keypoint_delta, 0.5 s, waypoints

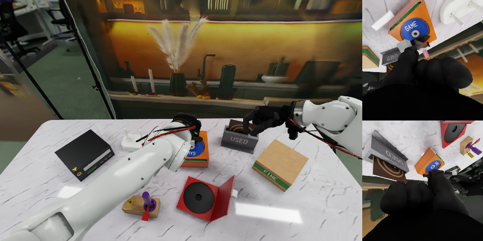R 233 469 404, -79 47 -39, 24 -34 -91, 0, tips 14 -142 183, 12 -160 185, 10 -130 121, 20 -128 110, 29 -125 98. L 37 498 400, 23 97 1, -1 -1 100, 0, tips -21 154 175, -28 168 177, -16 137 116, -2 136 108, 9 134 100. Camera 702, -2 71 71, 100 2 0

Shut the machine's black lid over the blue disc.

R500500500500500500500500500t500500500i500500500 L531551470441507496440507496t499501500i500501500
